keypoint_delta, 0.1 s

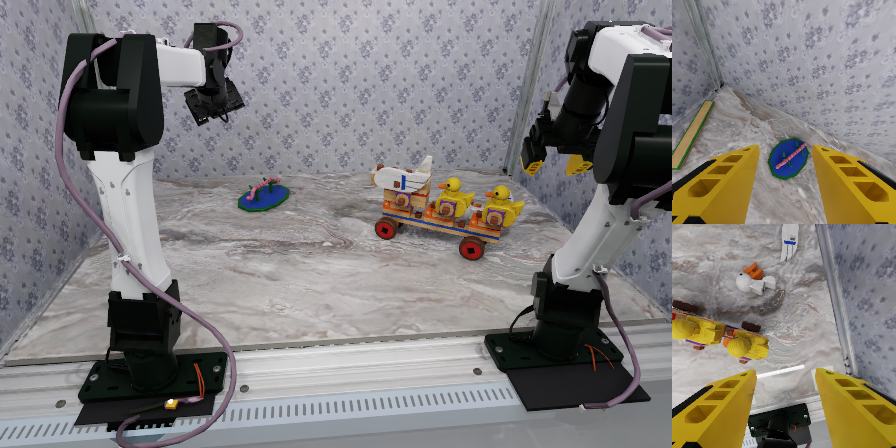R 399 293 714, 5 93 37, 99 1 -15, 59. L -269 242 938, -21 49 85, 87 -30 39, 52. Camera 510, 0 50 87, 100 0 0

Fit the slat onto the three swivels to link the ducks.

R500500500496500501504500499 L429498482492539478493513482
